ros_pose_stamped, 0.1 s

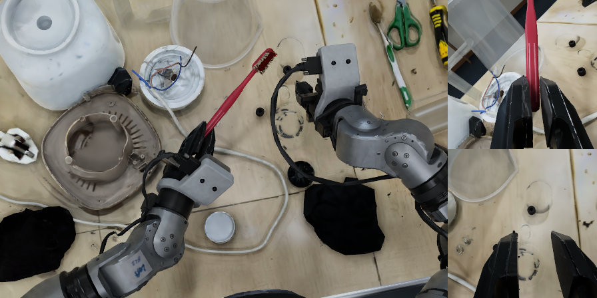R 364 -131 103, 66 16 -73, 4 -98 -18, 27. L 312 27 123, 85 -47 -24, -53 -69 -50, 10. Camera 113 30 964, 20 -3 -98, -14 -99 0
right_pose: {position: {x: 0.3640, y: -0.1310, z: 0.1029}, orientation: {x: -0.930, y: 0.012, z: -0.355, w: 0.091}}
right_gripper: {position: 0.0269}
left_pose: {position: {x: 0.3118, y: 0.0271, z: 0.1226}, orientation: {x: -0.682, y: 0.394, z: -0.615, w: 0.010}}
left_gripper: {position: 0.0096}

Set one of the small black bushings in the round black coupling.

right_pose: {position: {x: 0.3719, y: -0.1348, z: 0.0934}, orientation: {x: -0.936, y: -0.034, z: -0.342, w: 0.082}}
right_gripper: {position: 0.0282}
left_pose: {position: {x: 0.3062, y: 0.0351, z: 0.1229}, orientation: {x: -0.684, y: 0.411, z: -0.603, w: 0.006}}
left_gripper: {position: 0.0000}
